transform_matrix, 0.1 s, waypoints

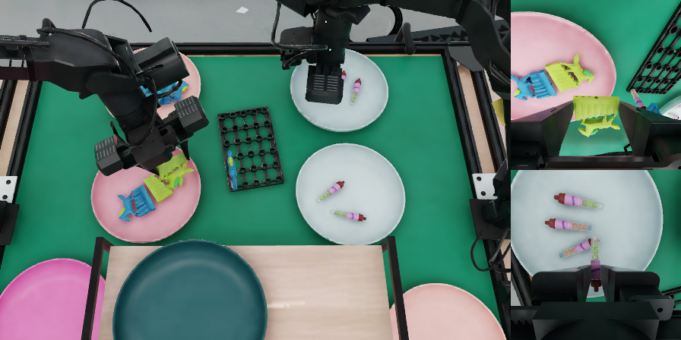R 257 -149 68, -2 -2 -100, -99 14 2, 10. L 82 129 78, -26 -30 -92, 42 -89 17, 54. Camera -220 -14 749, 39 -1 -92, -1 -100 0
right matrix: -0.138 -0.990 -0.020 0.257 -0.990 0.138 -0.016 -0.149 0.018 0.018 -1.000 0.068; gripper: 0.010
left matrix: 0.870 0.416 -0.264 0.082 0.336 -0.893 -0.298 0.129 -0.360 0.171 -0.917 0.078; gripper: 0.054

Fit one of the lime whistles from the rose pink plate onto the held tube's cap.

right matrix: -0.153 -0.988 -0.017 0.269 -0.980 0.150 0.129 -0.132 -0.125 0.036 -0.992 0.075; gripper: 0.000
left matrix: 0.788 0.525 -0.323 0.100 0.367 -0.821 -0.438 0.112 -0.495 0.226 -0.839 0.087; gripper: 0.013
